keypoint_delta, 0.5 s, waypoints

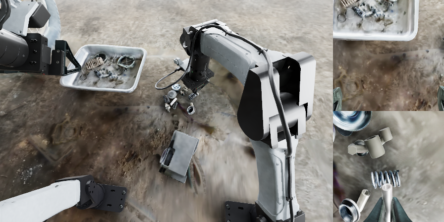R 87 506 347, 1 100 -1, 81 0 58, 9. L -273 252 253, 5 89 46, 99 -1 -10, 98. Camera 562, -5 89 45, 100 5 0

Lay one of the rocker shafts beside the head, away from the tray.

R501470502502501513488501503 L500500500
